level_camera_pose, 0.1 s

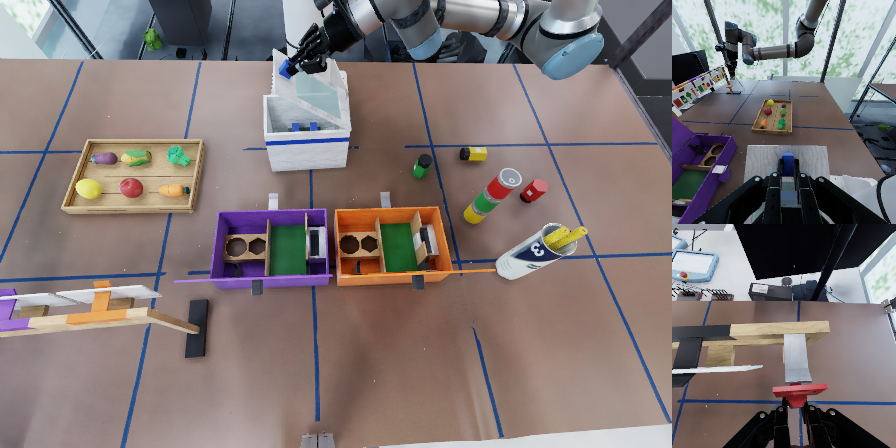R -770 580 126, 2 96 -29, -99 -1 -10, 20. L -76 494 635, -79 61 -8, -10 1 100, 19. Camera 793, 4 90 43, 100 -5 0
R307645282502596471401499490020 L481623409421561492490501600019

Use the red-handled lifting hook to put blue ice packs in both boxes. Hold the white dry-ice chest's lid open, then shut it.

R307643283502596471400499490001 L486620409418557492490501600000
